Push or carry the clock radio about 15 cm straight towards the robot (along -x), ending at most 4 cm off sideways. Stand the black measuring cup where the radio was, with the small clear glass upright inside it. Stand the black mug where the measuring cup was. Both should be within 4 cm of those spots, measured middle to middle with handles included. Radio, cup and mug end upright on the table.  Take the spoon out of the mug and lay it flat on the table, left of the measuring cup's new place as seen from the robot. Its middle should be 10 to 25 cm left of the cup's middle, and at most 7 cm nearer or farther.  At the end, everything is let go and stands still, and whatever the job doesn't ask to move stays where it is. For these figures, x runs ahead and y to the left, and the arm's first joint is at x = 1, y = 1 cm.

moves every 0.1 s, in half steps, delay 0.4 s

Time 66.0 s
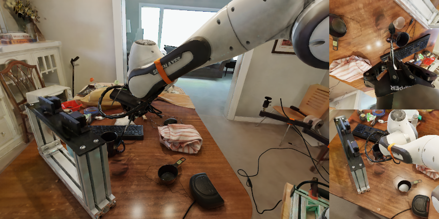C526 R479597409482596522407476529013e580493329

R552526419465530517490
R551526421465530517490
R550524423468528516490
R549524424468528516490
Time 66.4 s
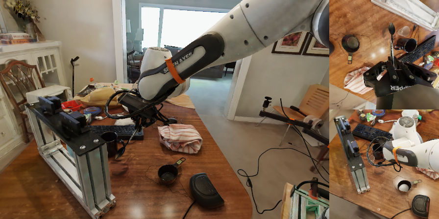C526 R488603397480597510413477544013e586488327

R548522426468526516490
R547522428468526516490
R544522429469526517490
R541522429469526517490
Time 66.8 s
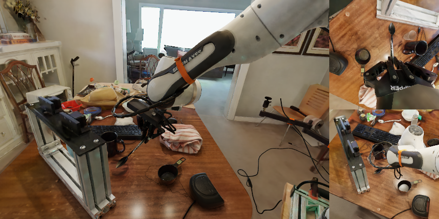C526 R496609386475597497422481560013e591485326

R539524430469526517490
R536524431472522516490
R533524431476520514490
R524526431480518514490
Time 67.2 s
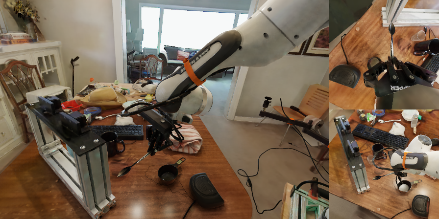C526 R504615374468594486432488572013e595482326

R518528429483516513490
R509532429483516513490
R503534432484516511490
R495540441487514511490
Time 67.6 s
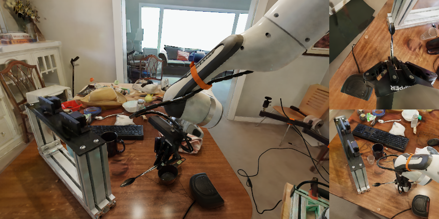C526 R510622363462590477440495580013e597481325

R487546451492510509490
R481538473496506507490
R478542482497504505490
R474540489500504504490
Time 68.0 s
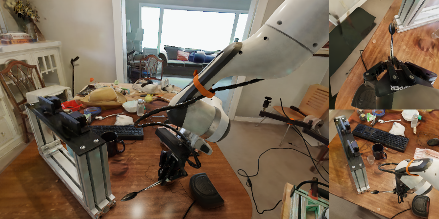C526 R514628351457586473446500584013e596481324

R470540492499504506490
R466534494500504504490
R463532499499504506490
R461528503500504507490
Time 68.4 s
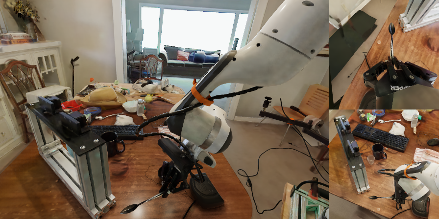C526 R516633345457586472447501585013e593483324

R462526506500504507490
R462524506501504505490
R464524507500504504490
R463524508500504504490
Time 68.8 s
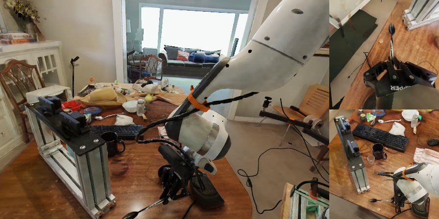C526 R516637342457585471447502585013e590485325

R463522508501504505490
R463518511501504505490
R464514509500504507490
R464510509499504506515
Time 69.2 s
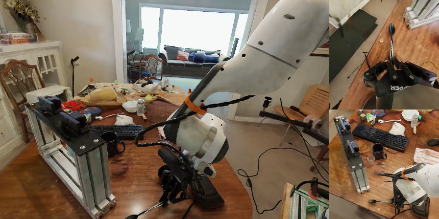C526 R516640342457586471447502585013e588486326

R464508509499504506515
R464506509499504506514
R464506509499504506506
R470506508500504504500
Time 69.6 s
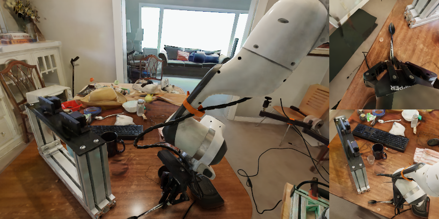C526 R516641342457586472447501585013e587487327

R481506505
R491506504
hold
hold
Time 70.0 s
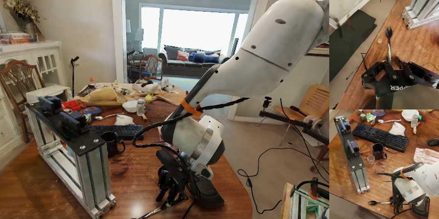C526 R513642343455585472448500585028e586488327

R504500500
R504500500
R504500500
R504500500
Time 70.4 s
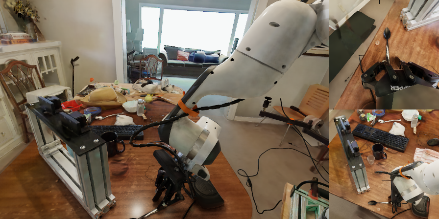C526 R511642343454584472449500586028e585489328

R504500500
R504500500
R504500500
R504500500
R504500500
R504500500
R504500500
R505500499
R505500499
R505500499
R505500499
R507478500
R509456501
R505426512502496501500
R492398521502494501500
R471398538506484501500
R456412551508474502500
R449434556511464502500
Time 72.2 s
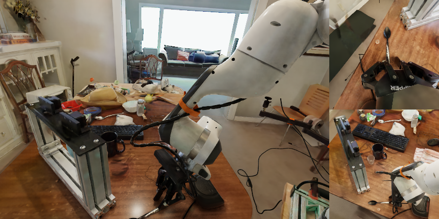C526 R512641344455585473448500586028e586488328

R440454562512458500500
R437468565514456499500
R435476564514454499500
R435484559515454497500
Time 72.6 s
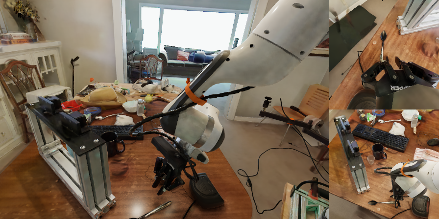C526 R509631350457587474439494579028e592484326

R435488559515452497500
R438490559515450497500
R441490558517448498500
R442490559518448497500
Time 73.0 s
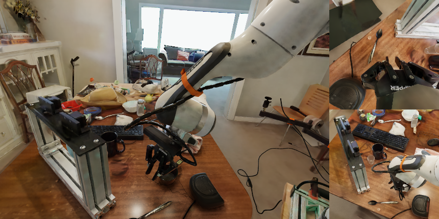C526 R502625360463589474423486562028e591485327

R443488557520446498500
R443488557521446496500
R446488557521446496500
R446488557521446496505
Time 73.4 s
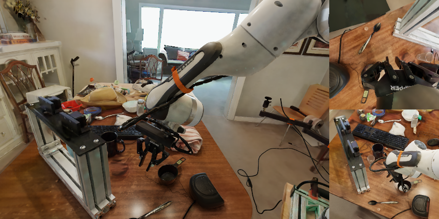C526 R495623369470592475409480537028e587489331

R446488557521446496505
R448488558522446494500
R448488558522446494500
R450486559522446494500
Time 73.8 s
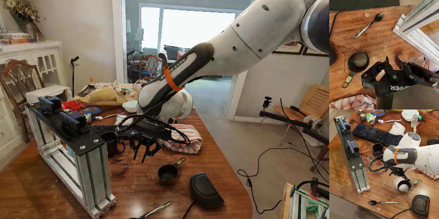C526 R489622376475594479404477514028e584492333

R449486560524448495500
R448486562524448495500
R449486563525448494500
R448484565525446494500
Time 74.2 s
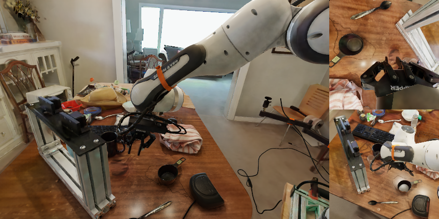C526 R482620384480597484404477482033e580497336

R447484566525446494500
R443482569525446494500
R443482573525448494500
R440482579525448494500
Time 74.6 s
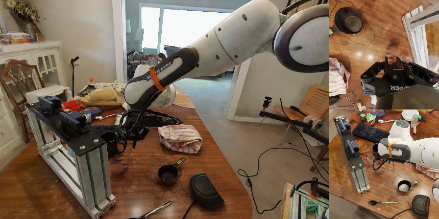C526 R476618392482598491412480456033e576501338

R440482579525450494500
R449486563520462493500
R453486556517470494500
R457486546515474495500
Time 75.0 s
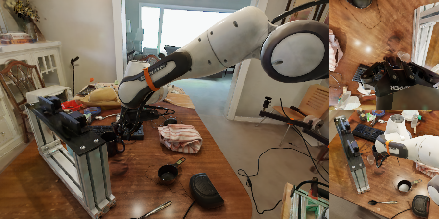C526 R469616401483599498427486433033e573507341

R460484544513476494500
R465484540510480494500
R469486533510484494500
R474488529507488495500
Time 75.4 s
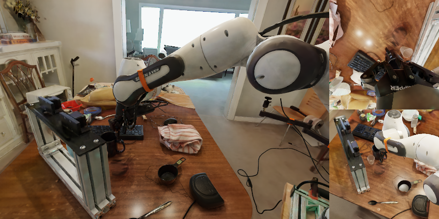C526 R463615409483599503440493421033e570514344

R475488523507488495500
R476488521507490495500
R477486519507490495500
R479486520506490494500
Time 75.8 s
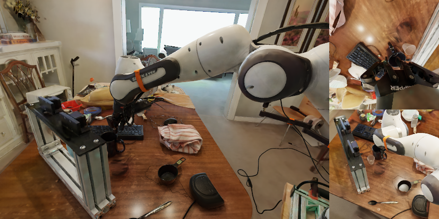C526 R460614413483598506446496416033e568519345

R482486515506492494500
R486488513505494496500
R489490507505496496500
R491490504503498495500
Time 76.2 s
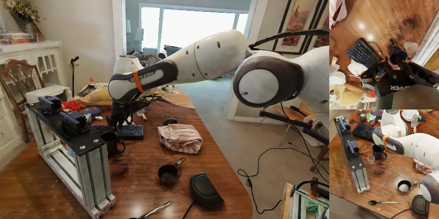C526 R458614416483598507449497414033e567522347

R492488502503498495500
R493488500503498495500
R490488501
R493490500
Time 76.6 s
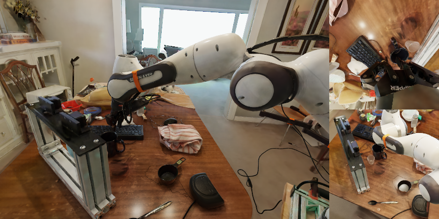C526 R457614417483598507450498413033e566524347

R495494501
hold
hold
hold
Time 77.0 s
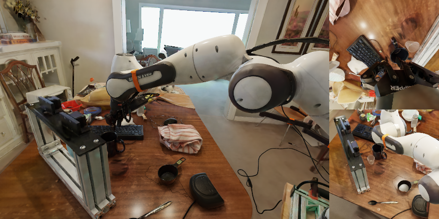C526 R456613417485599508452499412033e566526347

hold
hold
hold
hold
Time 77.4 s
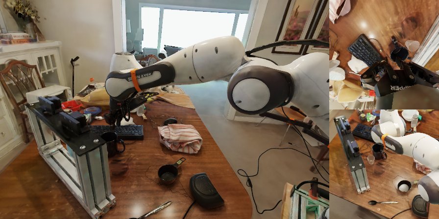C526 R456612418485599508452500412033e565527348

hold
hold
hold
R499518502
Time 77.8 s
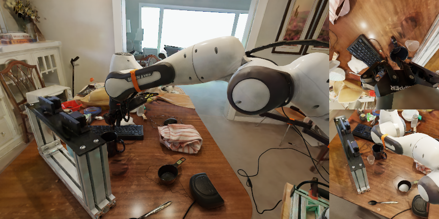C526 R456613417485599508451500413033e565527348

R496538502
R493558505
R486574508
R482568510
R479556513
R479540513
R479528513504500505500
R481516509504500505467
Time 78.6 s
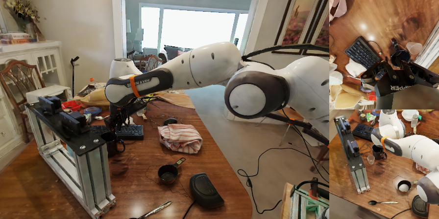C526 R456621417487599507451500413033e564531348

R483510509504500505467
R486504508502500504471
R488502509502500504480
R489502507502500504490
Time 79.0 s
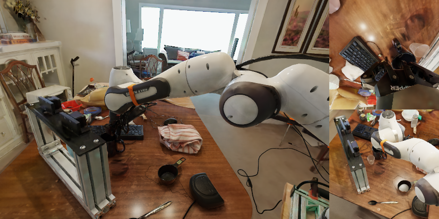C526 R455627417487599507451500413029e563536349

R491502507502500504492
R491502507501500503492
R494502506501500503492
R494502506
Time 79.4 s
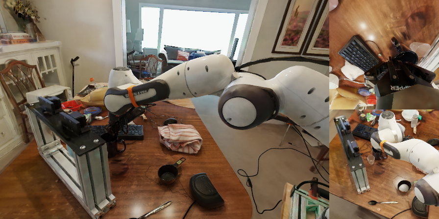C526 R454627417486599508451500413008e563537349

R498504503
R499504502
hold
R502486501
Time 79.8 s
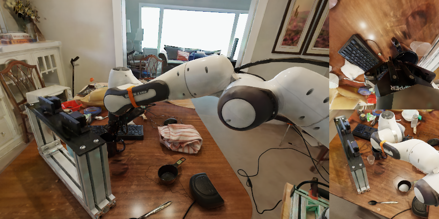C526 R454627418486599508451500413008e563538349

R503470502
R505452503
R506436501
R505438499
R509446493
R511458490
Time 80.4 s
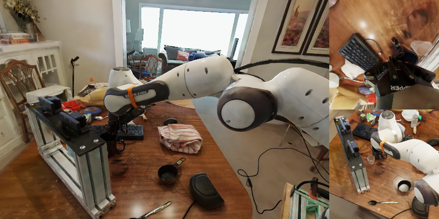C526 R453626419485598509451500413008e563538349

R513466486
R514468487
R514470487
R514472487
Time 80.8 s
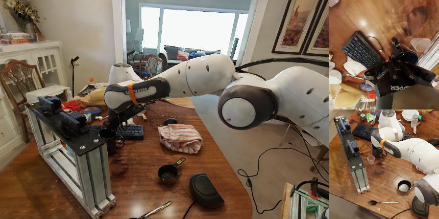C526 R452623420483598510451500413008e563537349

R511478490
R510488492
R507500492
R504506493
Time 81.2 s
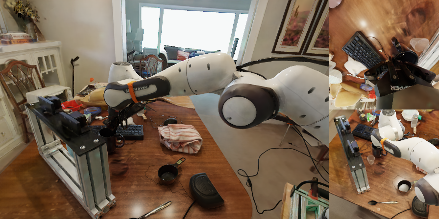C526 R453620420484598509451500413008e563536349

R502508497
R497506498
R495500501
R492498502
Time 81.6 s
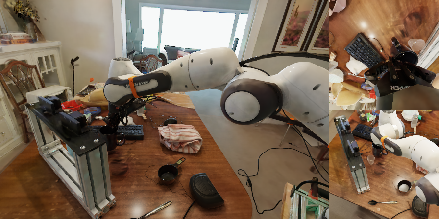C526 R454618419486599508451500413008e564534349

R494498503
R494498503
R495498504
R496500502
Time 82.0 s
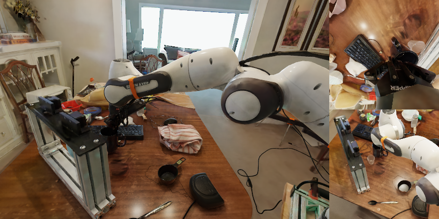C526 R455619418486599508451500413008e564533349

hold
hold
hold
R519500499
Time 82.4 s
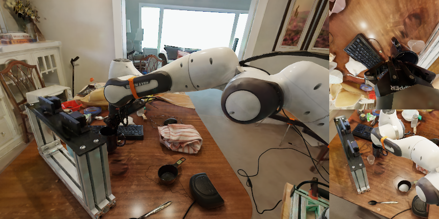C526 R454619419485599508451500413008e564533349

R539500500
R565500487
R587498474
R596494454
R600490436
R597490422
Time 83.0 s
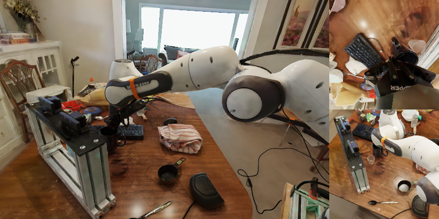C526 R456619419484598509452500413008e565529348

R594490414
R589490411
R588490410
R580490410
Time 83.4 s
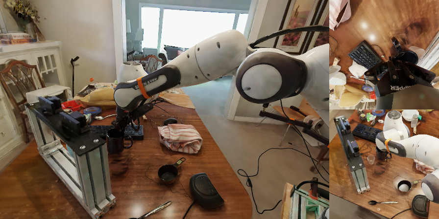C526 R465620415484598509452500412008e569516346

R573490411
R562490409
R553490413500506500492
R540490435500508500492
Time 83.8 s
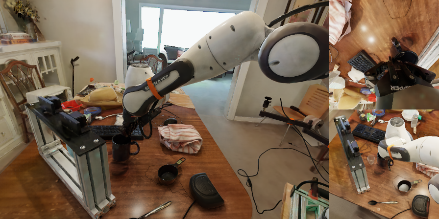C526 R475619403484598508454500411008e575504340

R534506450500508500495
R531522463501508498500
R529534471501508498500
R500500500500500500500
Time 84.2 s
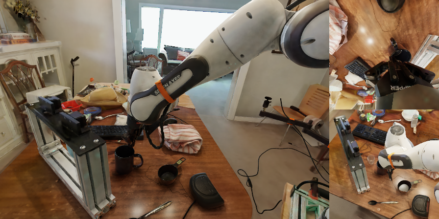C526 R480618390484598507455499411000e579497335

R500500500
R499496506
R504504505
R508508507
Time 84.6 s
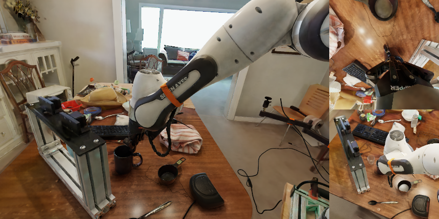C526 R482620385483598507455499411000e581494333

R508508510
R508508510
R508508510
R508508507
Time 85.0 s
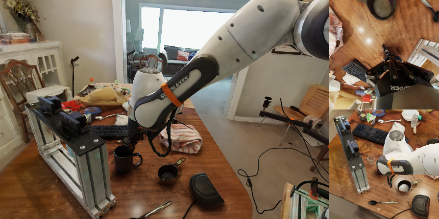C526 R481618384482598507455499411000e581494332

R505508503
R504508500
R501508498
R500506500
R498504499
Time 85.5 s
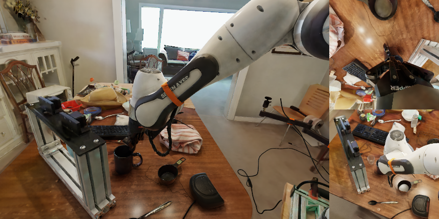C526 R482618386483598508455499411000e581494333

hold
hold
hold
R496498502
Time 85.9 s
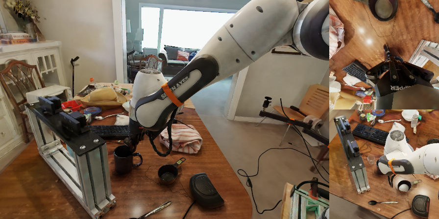C526 R482619385483598507455499411000e581494333

R494490515497510494514
R491480527494518487513
R485472542491526481523
R481468552488534477514
R478474554490532478522
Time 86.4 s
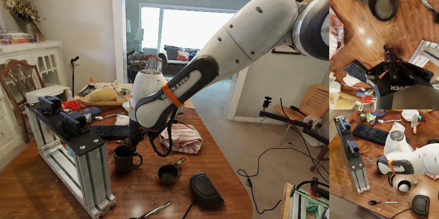C526 R483619385484599507455499411003e581494333

R473480549492528482515
R475494534495518488506
R478502522497510494500
R482506510499506497500
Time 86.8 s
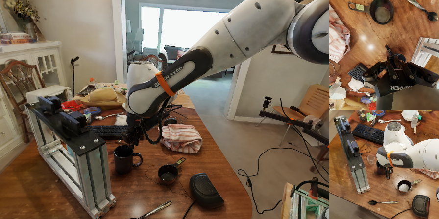C526 R483615389494600502445499417025e579496334

R487506506
R489502503
R492500502
R493498500
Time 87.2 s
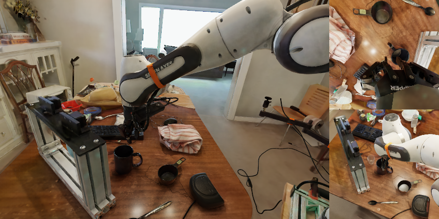C526 R481612394501600499438500422036e576501337

R494500499
R495500497
R498502496
hold
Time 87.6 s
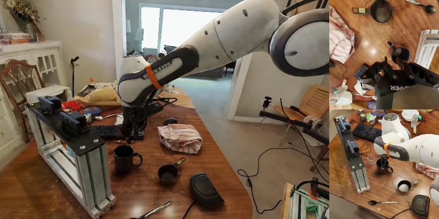C526 R480613395501600500437500422036e575502337

hold
hold
hold
hold
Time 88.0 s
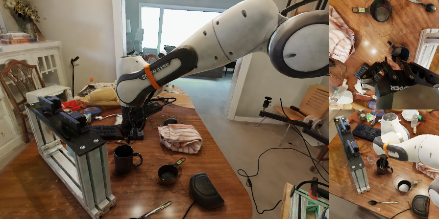C526 R480613394502600500437501423036e575502337

hold
hold
hold
R498518499
R495536497
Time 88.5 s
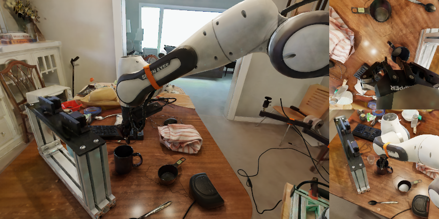C526 R480613394501600500436501423036e574503337

R492556498
R489572498
R488566500
R490556501
R489540503
R487528502
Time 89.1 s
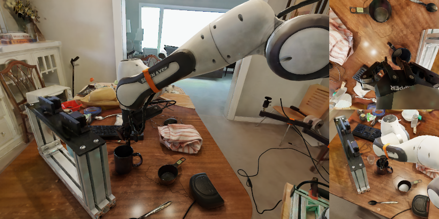C526 R480619394503600499436501423036e573505338

R487514502502500504464
R487506502502500504464
R487502502501500503468
R487502502501500503477
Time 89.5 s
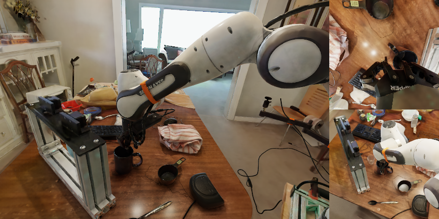C526 R480626394503600499436501423036e571508339

R490502501501500503487
R495504501501500503492
R497508501501500503493
R497508501501500503493
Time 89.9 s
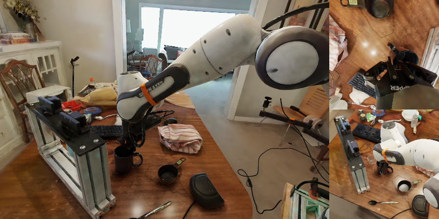C526 R480627394502600499436501423008e570508339

R498506499
R500506500
R501506498
R504506498
